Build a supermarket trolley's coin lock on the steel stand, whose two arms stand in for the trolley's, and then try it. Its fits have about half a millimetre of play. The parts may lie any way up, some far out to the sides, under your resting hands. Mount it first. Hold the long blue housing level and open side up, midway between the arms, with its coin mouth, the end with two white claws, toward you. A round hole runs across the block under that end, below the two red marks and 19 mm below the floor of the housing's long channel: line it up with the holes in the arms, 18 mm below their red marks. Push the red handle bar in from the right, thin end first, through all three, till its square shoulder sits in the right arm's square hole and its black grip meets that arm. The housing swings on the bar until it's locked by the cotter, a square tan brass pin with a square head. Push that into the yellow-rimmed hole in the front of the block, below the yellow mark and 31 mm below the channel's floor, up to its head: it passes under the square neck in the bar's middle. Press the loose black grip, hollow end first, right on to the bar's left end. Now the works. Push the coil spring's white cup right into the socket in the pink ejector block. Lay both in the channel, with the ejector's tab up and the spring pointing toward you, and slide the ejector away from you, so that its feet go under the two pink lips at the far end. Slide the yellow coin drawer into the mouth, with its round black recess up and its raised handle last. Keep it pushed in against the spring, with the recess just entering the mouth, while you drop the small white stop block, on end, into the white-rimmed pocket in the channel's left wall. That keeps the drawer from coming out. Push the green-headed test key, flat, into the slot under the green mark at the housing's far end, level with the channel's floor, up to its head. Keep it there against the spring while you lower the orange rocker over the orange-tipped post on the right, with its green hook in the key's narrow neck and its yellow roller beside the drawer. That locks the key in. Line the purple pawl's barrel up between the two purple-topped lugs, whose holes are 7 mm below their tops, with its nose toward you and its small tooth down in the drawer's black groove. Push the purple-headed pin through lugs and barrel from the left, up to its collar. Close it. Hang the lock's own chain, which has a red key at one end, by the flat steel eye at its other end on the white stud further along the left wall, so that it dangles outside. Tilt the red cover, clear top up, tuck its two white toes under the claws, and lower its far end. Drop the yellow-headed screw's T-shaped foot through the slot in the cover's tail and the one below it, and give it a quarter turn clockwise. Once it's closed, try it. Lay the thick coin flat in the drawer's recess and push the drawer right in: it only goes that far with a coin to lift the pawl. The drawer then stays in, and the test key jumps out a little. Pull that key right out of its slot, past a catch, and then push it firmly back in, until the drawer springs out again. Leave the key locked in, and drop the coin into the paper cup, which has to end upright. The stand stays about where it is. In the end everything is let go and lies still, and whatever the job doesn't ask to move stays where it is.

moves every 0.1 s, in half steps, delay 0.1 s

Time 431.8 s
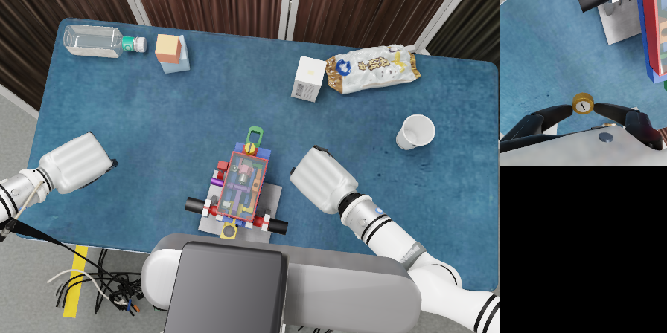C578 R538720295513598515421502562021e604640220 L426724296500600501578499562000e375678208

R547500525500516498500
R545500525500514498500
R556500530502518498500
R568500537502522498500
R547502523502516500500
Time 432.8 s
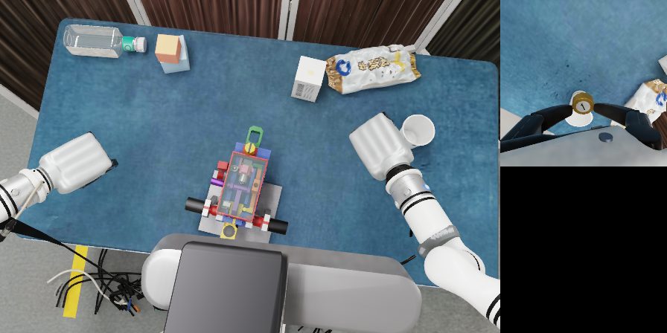C578 R565719310520597511445502583021e603638219 L426724296500600501578499562000e375678208

R551512529500518500500
R564514533502522498500
R541508524502514498500
R539518522502512498500
R545530527502516498500
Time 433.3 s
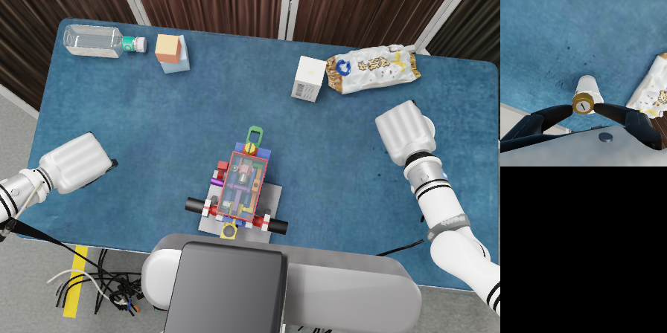C578 R576722316522597509457501590021e603640222 L426724296500600501578499562000e375678208

R558538530500520498500
R539524522500512500500
R537526522502512500500
R545536525502516500500
R555544526500518498500
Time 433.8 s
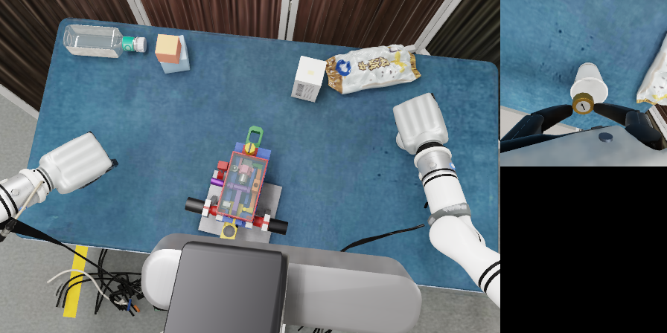C578 R588731323524597507471500596021e602648227 L426724296500600501578499562000e375678208

R536528520500512498500
R532530519500512498500
R533536523502512500500
R534536518500512500500
R530530513500510500500
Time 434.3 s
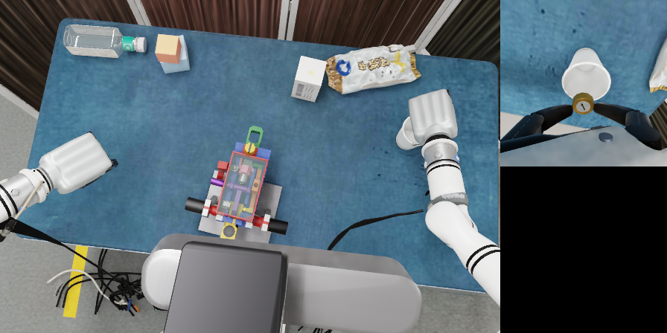C578 R597738328525597505481500598021e600656231 L426724296500600501578499562000e375678208

R517518510
R504520504
R502522502
R502524498
R504520500
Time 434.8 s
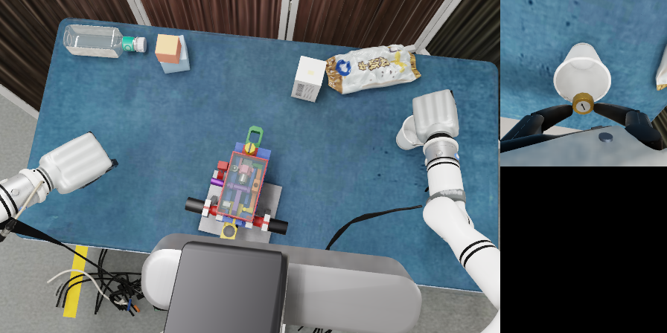C578 R600744330525597504484500599021e599662233 L426724296500600501578499562000e375678208

R504518500500502500500
R502518500
R502516500
R504514498
R504510498
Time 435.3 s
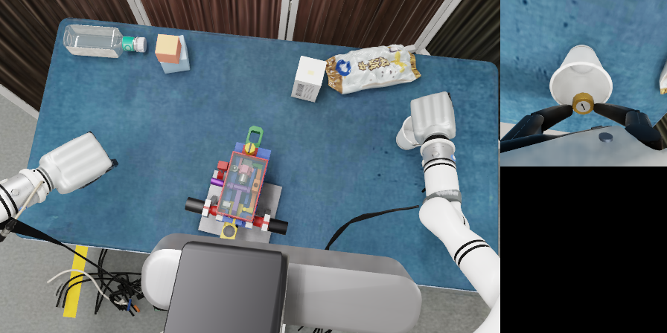C578 R601747330526597504485500599021e599665233 L426724296500600501578499562000e375678208

R502506498
hold
hold
hold
R500502498500502500525
R500502500500500500525
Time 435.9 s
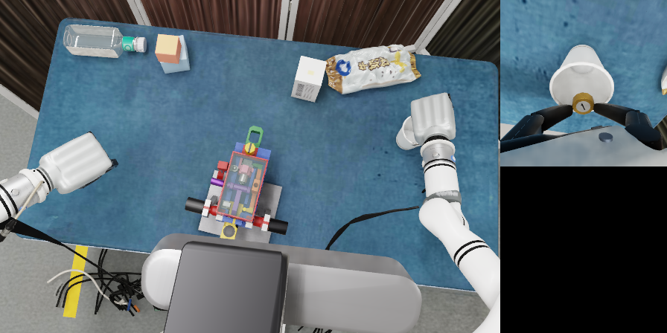C578 R601748330525597504486500599025e599666233 L426724296500600501578499562000e375678208

R498500500500500500513
R498502500500500500505
hold
hold
hold
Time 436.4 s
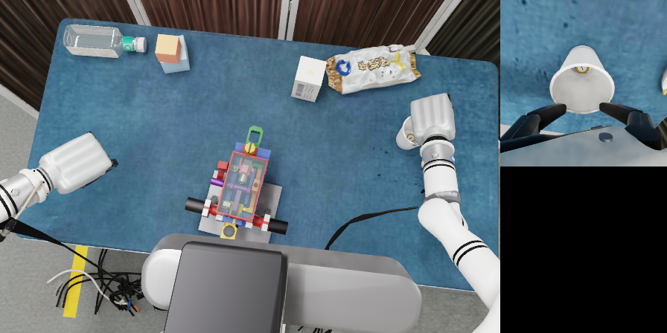C578 R601748330525597504486500599036e599663232 L426724296500600501578499562000e375678208

R500470500
R500440500
R497420474
R494422442
R495444430
R495462436
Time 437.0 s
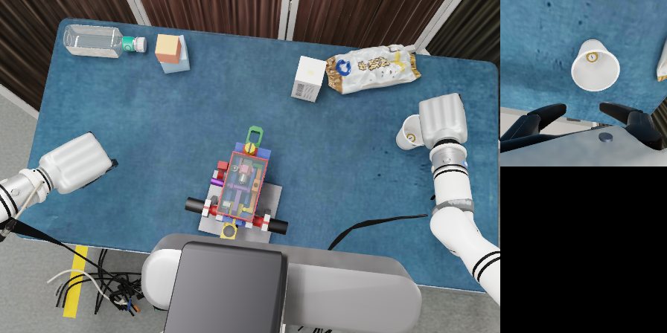C578 R600731321526597505485499599036e602650227 L426724296500600501578499562000e375678208

R494474444
R498478458
R499480468
R497484472
R497486476
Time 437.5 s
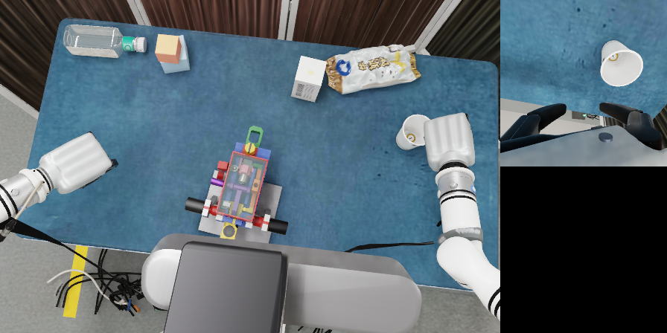C578 R598726311526597504485500599036e604642220 L426724296500600501578499562000e375678208

R500490480
R500490486
R500492486
R499492486
R499492486
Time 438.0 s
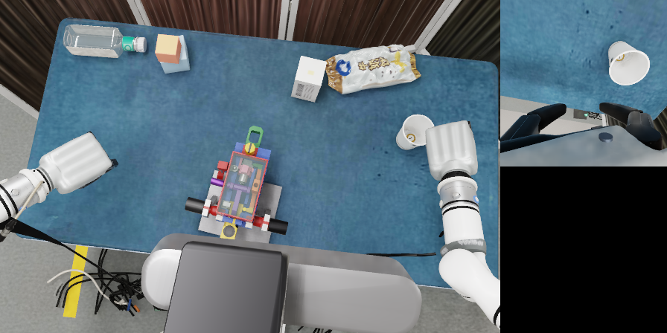C578 R598724307526597504485500599036e605639217 L426724296500600501578499562000e375678208

R499492488
R501496494
hold
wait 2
L500500500500498500540
L500500500500498500540
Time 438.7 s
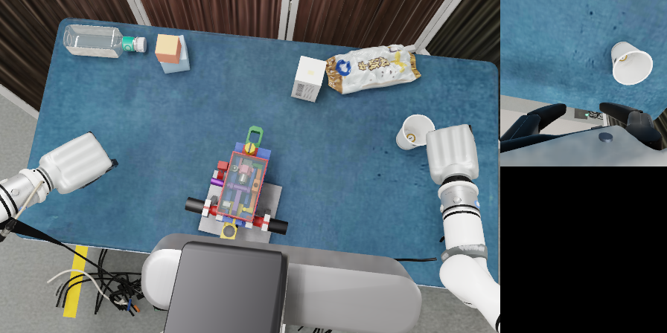C578 R598723305526597504485500599036e605638216 L426724296501600501578499563013e375678208

L500502498500500500529
L500502498498500500511
L500500498498500500506
hold
hold
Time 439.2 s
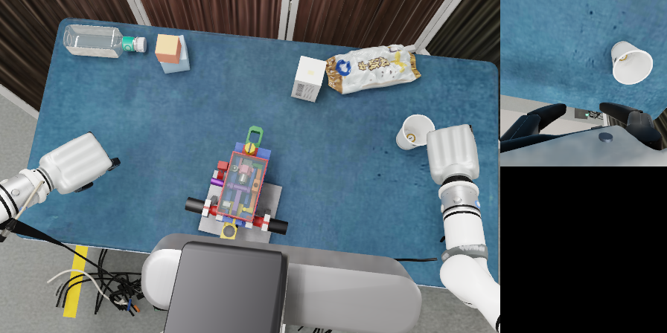C578 R598723305526597504485500599036e605638216 L426724296500600500578500563038e375678208

hold
hold
hold
hold
hold
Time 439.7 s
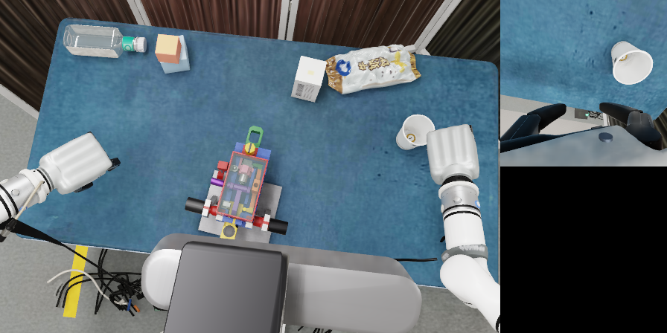C578 R598723305526597504485500599036e605638216 L426724296500600500578500563039e375678208

hold
hold
hold
hold
hold
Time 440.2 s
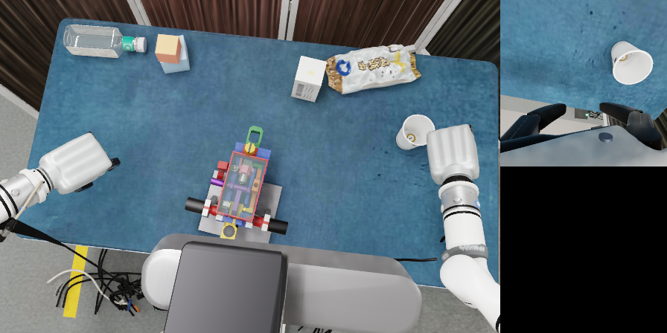C578 R598723305526597504485500599036e605638216 L426724296500600500578500563039e375678208

hold
hold
hold
hold
hold
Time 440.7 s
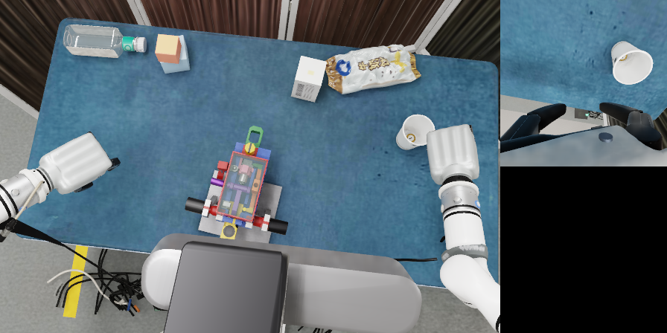C578 R598723305526597504485500599036e605638216 L426724296500600500578500563039e375678208

done
